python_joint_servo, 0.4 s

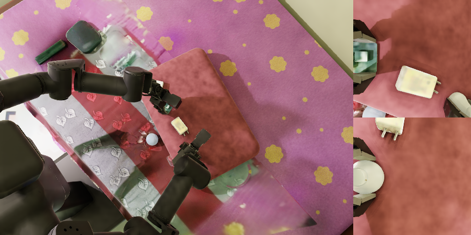R joints -27 -26 28 -79 -62 71 -31, 466 -215 120, 27 5 -96, 18 -98 0, 58. L joints -45 11 -60 -61 1 47 -42, 502 13 123, 14 -37 -92, -94 -35 0, 52. Camera 344 -256 1368, 12 16 -98, 80 -61 0
right.servo_j([-0.478, -0.445, 0.487, -1.376, -1.081, 1.240, -0.536])
right.gripper.move(0.058)
left.servo_j([-0.780, 0.193, -1.054, -1.070, 0.022, 0.815, -0.726])
left.gripper.move(0.052)

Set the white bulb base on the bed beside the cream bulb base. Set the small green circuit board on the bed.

right.servo_j([-0.445, -0.452, 0.352, -1.506, -1.232, 1.389, -0.712])
right.gripper.move(0.046)
left.servo_j([-0.772, 0.320, -1.022, -1.399, 0.037, 1.043, -0.766])
left.gripper.move(0.011)
